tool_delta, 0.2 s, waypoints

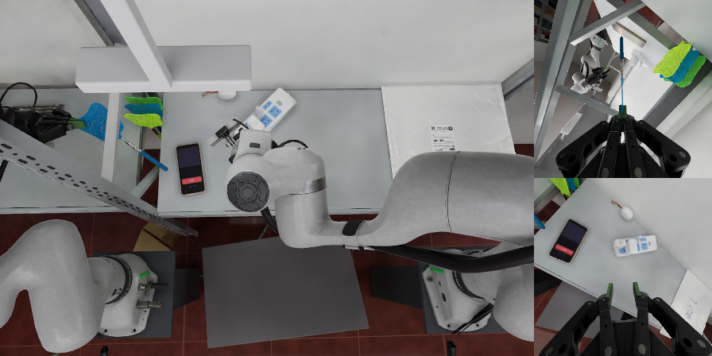R -28 876 273, 0 90 44, 76 -29 58, 45. L -490 888 372, 100 4 4, -5 53 85, 3. Camera 1364, 0 97 25, 100 0 0

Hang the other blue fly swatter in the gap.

R479545495503502499501 L491501433503500543497
